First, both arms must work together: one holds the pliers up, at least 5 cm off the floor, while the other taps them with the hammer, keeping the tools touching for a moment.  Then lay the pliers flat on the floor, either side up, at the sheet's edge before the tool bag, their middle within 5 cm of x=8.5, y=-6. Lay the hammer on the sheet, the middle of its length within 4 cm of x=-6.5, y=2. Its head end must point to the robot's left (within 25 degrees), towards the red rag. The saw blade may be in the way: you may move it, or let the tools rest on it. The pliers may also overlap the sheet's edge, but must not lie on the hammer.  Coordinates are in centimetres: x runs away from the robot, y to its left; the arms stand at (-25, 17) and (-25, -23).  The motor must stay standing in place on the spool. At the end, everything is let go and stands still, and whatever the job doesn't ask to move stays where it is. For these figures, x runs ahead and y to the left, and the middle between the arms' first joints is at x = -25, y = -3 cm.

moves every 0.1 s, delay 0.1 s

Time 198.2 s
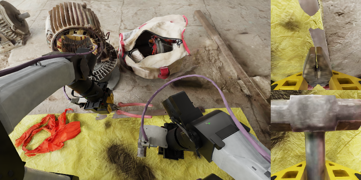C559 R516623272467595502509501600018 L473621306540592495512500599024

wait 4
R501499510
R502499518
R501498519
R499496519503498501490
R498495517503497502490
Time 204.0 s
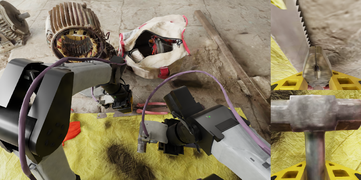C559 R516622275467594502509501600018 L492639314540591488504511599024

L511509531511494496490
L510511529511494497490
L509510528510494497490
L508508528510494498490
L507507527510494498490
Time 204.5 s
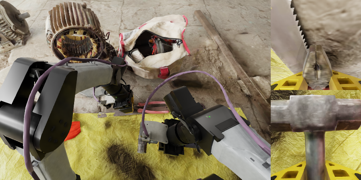C559 R517622275467594502510501600018 L493641315542590489504510599024

L506506527510494498490
L506505527511494499490
L506505527510494499490
L505504525510495499490
L505504524510496499490
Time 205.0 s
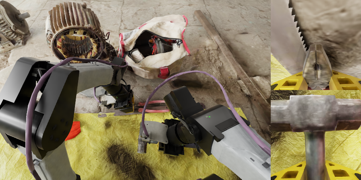C559 R517622275467594502509501600018 L493641316542590490502511599024

L504502523510498499490
L504502520510500499490
L503502517509500499490
L503501515508500499490
L502501511506501499490
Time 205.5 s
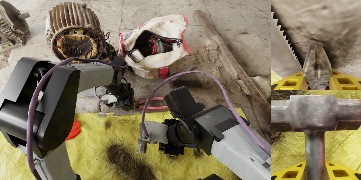C559 R517622275467594502509501600018 L494642319543590495499506600024

L501500507504501500490
L500498504
L499498503
L499498501
L499498500
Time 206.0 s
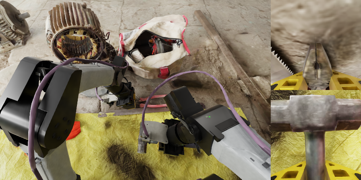C559 R517622275467594502509501600018 L495643321543590499499502600024

L499498500
L499498500
L499498500
L499498500
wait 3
L501498500
L501498500500500499514
L500498500500499499514
L500498500500499499513
L501498498
L502499497
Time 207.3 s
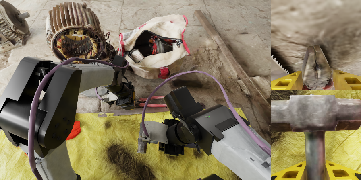C559 R517622275467594502509501600018 L495643322543591500500500600037

L501499497
L501486496499500499506
L501473495499500499506
L498460489499501501500
L495452484500502502500
L492455478499502503500
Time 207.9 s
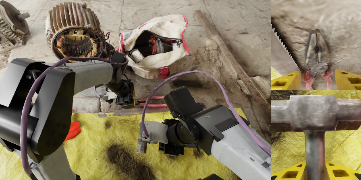C559 R517622275467594502509501600018 L494636322543590501500499600042

L484464472498503505500
L478470468497504507500
L474474468497504507500
R493500501 L468479467497504507500
R487500502500499500490 L461483467496504507500
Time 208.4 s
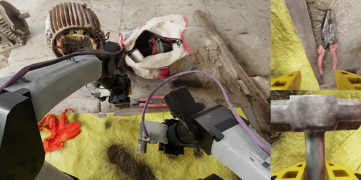C559 R517622275467594502509501600018 L490620315540592502503496600042

R482500502 L458488468495504508500
R472498506501499500490 L457491469495504508500
R463496510502499501490 L457493470496505508500
R457494514503499501490 L457495470496505507500
R452492519505501502490 L455495472496506507500
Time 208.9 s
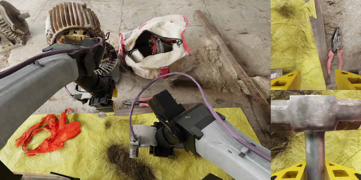C559 R508625273469595495502506600018 L476613307534594501505497600042

R451491522506502502490 L455496473496506507500
R451492521506502502490 L456497474496507507500
R451493521506502502490 L455498475496507507500
R451495520506501503490 L455498476496508507500
R451495519506501503490 L456499478496507506500
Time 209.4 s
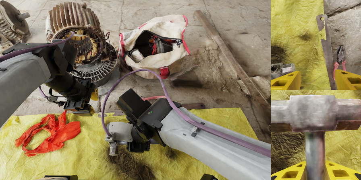C559 R491626276469595494498506600018 L458610302528596501508497600042

R451499519506501503490 L456498480497508506500
R451502518506501503490 L456497482498508506500
R454503518506501503490 L459496485498508506500
R465500516506501503490 L471495488499507505500
R474501515507502504490 L476496491498507504500
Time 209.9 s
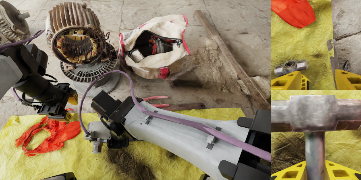C559 R475631278470595492495507600018 L441610298522597499511498599042

R481502514507502504490 L479497491498506503500
R483505513506502503490 L478498492498505503500
R485506511505502502490 L480500493497504503500
R487505510505502502490 L484501493496504503500
R488501509506502502490 L487501494496503502500
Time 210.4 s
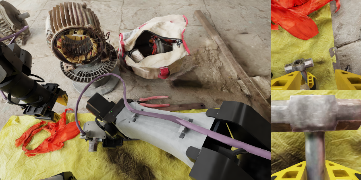C559 R471636279469595493495506600018 L434608297519598500516497599042

R489500509506502503490 L492501494496503501500
R491502509505502503490 L495501494496502501500
R493505508505502502490 L497501495496502500500
R495507507504501501490 L497501495497501500500
R496505506504501501490 L497502495497501500500
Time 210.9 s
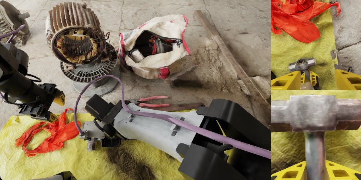C559 R469638280468594495496504600018 L432608297518598499518497598042

R496502506504501501490 L498502495497500501500
R496501506504501501490 L498502496497500501500
R497501505504501500490 L499501497
R497501505504501500490 L500501498
R497501505504501500490
